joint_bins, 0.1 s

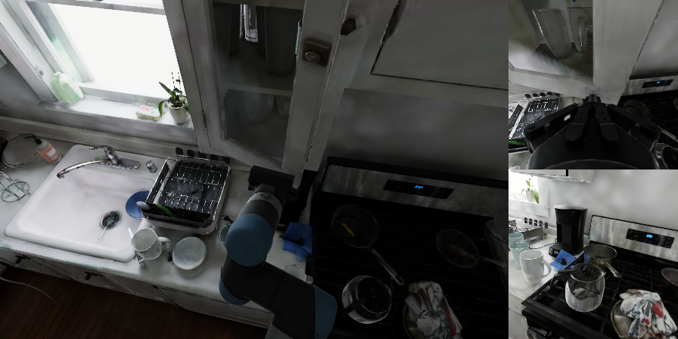R joints -195 -106 91 -133 -82 -5, 550 22 550, 84 -9 -53, -11 -99 0, 1. Camera 148 5 1131, 59 12 -80, 20 -98 0

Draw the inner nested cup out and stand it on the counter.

126 133 124 128 132 125 1
